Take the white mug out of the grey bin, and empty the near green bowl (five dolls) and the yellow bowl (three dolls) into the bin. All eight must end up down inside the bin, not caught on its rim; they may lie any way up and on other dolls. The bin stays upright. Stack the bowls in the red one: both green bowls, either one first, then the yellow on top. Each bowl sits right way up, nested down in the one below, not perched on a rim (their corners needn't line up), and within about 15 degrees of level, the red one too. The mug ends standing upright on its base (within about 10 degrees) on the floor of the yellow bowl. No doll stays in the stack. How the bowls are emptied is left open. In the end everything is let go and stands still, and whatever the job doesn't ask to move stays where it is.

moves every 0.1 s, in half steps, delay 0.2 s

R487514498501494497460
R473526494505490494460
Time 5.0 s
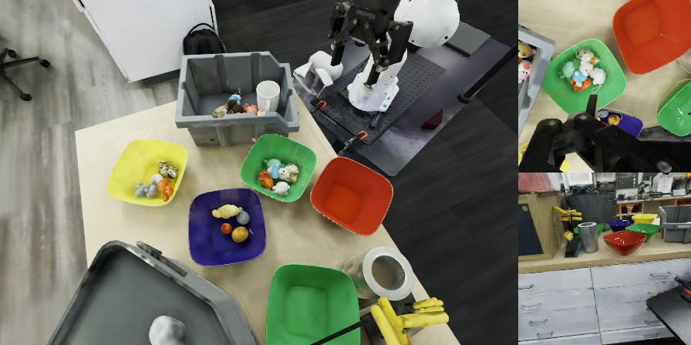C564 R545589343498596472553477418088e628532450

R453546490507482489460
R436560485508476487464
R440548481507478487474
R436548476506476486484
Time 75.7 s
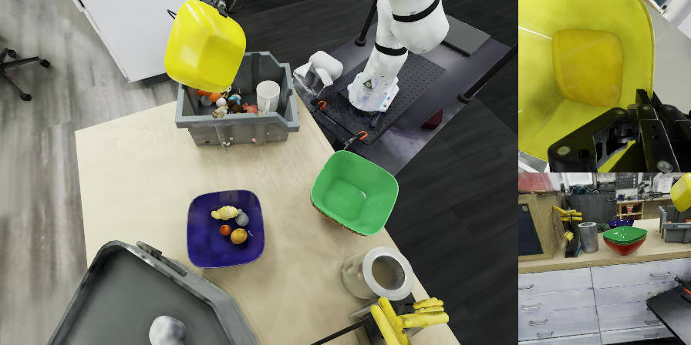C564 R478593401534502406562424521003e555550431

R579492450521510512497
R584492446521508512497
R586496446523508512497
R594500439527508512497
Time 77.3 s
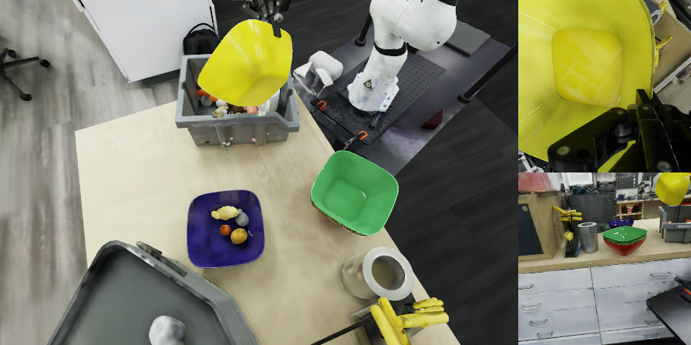C564 R509583367519550416576438481003e612529444

R570528463528502514497
R570532463528502516497
R568536464528504516497
R572542456531504519497
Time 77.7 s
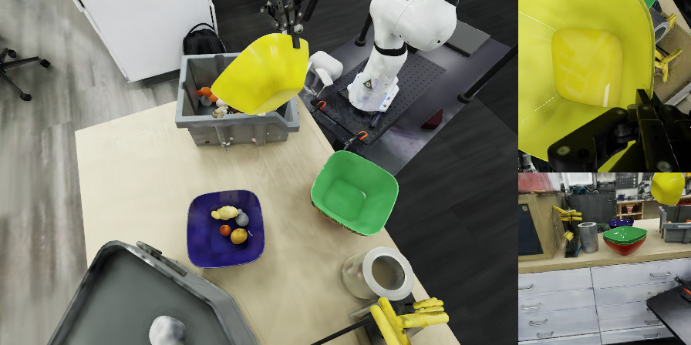C564 R519582357515562423579445472003e621530447

R559538469526502517497
R561540468526502517497
R559542469529504518497
R565548460531504519497
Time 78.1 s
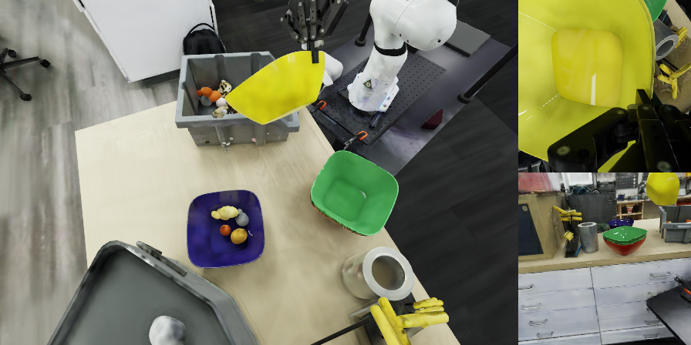C564 R528584348511572431581453464003e627531447

R552542473525502519497
R554542470527502519497
R552544471528502521497
R558548465532504521497
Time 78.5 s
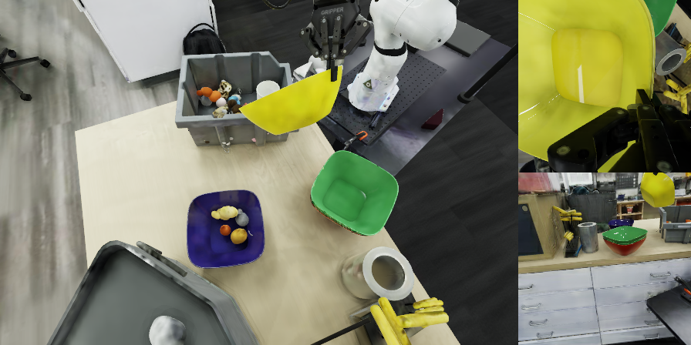C564 R536588340507580440582461458003e632532446

R547542475525502519497
R546542473525502519497
R544542473528502521497
R548544466531502524497
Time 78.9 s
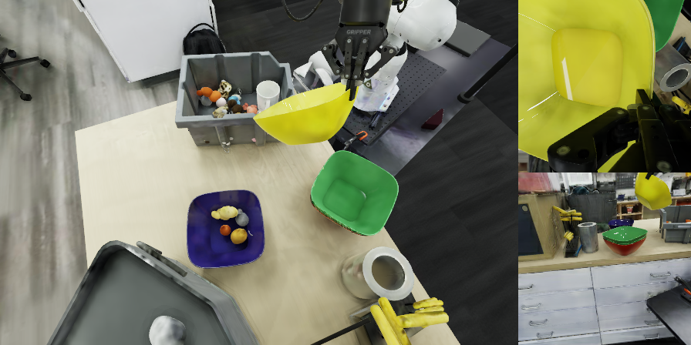C564 R545592332502587450583470452003e634533444

R536538474526500521497
R534536468526500521497
R530534463528500521497
R534536454532502521497
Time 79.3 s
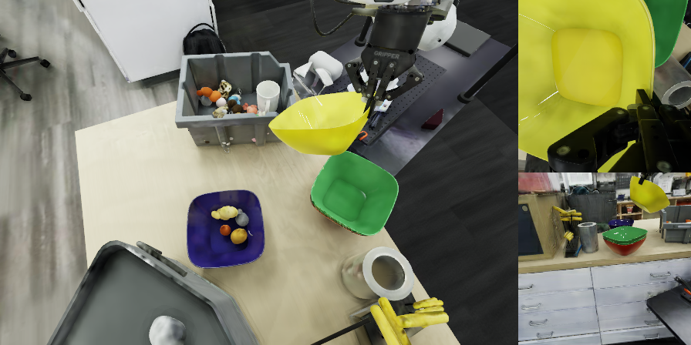C564 R554597326497592462583481447003e636533441

R522528464525500519497
R525532461527498519497
R526536462529498518497
R532544456533500519497
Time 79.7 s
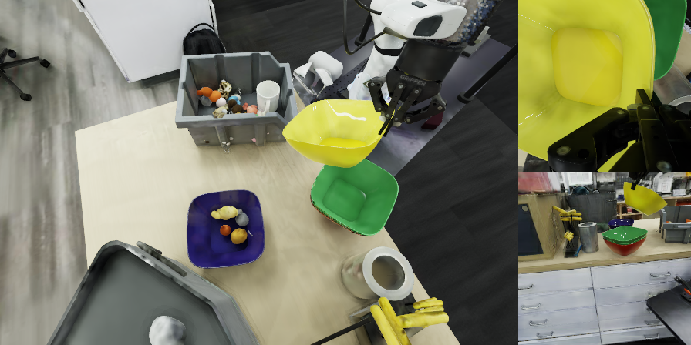C564 R562601320491596472583492444003e636532437

R521534468526498515497
R521540468526498515497
R519546469528498514497
R525556465531498518497
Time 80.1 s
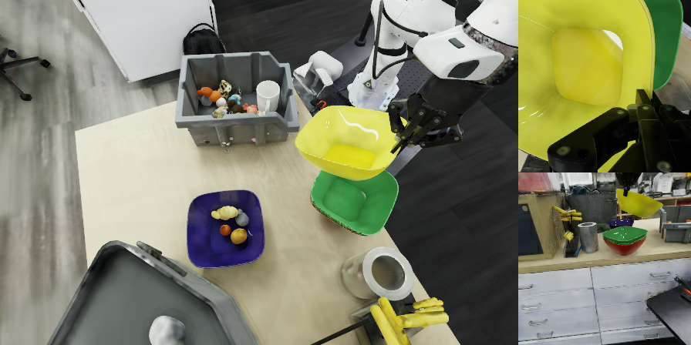C564 R569607312485598485582504442003e632531430

R531566459533498517497
R530572457530498516497
R528576457530498514497
R515556468522496510497
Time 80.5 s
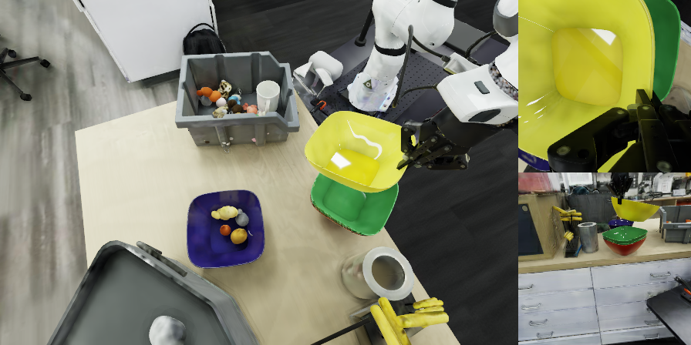C564 R575615307478598498579517442003e624530422

R512562467521494508497
R512568467521494508497
R519576467522494510497
R525588467521494508497
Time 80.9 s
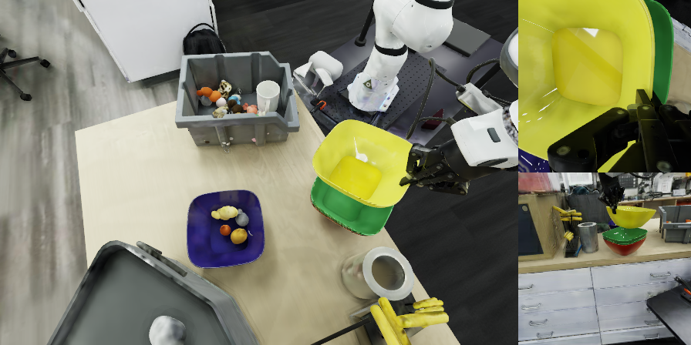C564 R579624302474596509577526442003e610531412

R526590469519494507497
R521584474517492507497
R513560481513490508497
R507548487511490509497
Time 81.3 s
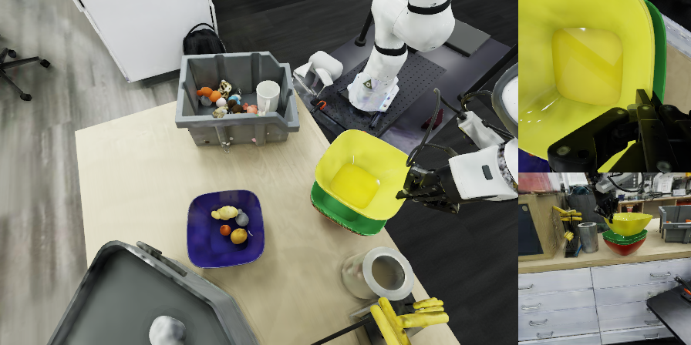C564 R582635299473595517575532443003e593535402

R504538492507490510497
R501534497507488510497
R502532499506488511497
R500526500506488511497
